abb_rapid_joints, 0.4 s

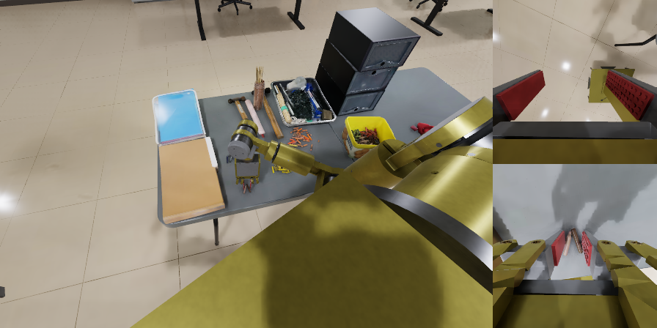R joints -77 90 -126 93 7 -103 -110, 423 -307 15, 1 0 -100, -55 -84 0, 27. L joints -122 -83 108 -115 -25 142 -32, 411 439 252, -1 0 -100, 0 -100 0, 83. Torso joints 295. Base. Head -35 54. Camera 51 -38 824, 47 -34 -81, -58 -81 0
T_ROB_R: MoveAbsJ [-77.3,90.2,-126.1,92.8,7.2,-102.9,-109.7], vmax, fine, tool0;
T_ROB_R: g_MoveTo 26.6;
T_ROB_L: MoveAbsJ [-121.8,-82.8,107.6,-115.2,-25.2,142.2,-31.8], vmax, fine, tool0;
T_ROB_L: g_MoveTo 83.0;
Set_torso [294.8];
Set_base [0.0,0.0,0.0];
Set_head [-35.5,54.4];

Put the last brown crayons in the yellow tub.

T_ROB_R: MoveAbsJ [-77.3,90.2,-126.1,92.9,7.2,-103.0,-109.7], vmax, fine, tool0;
T_ROB_R: g_MoveTo 6.0;
Set_head [-35.4,54.4];
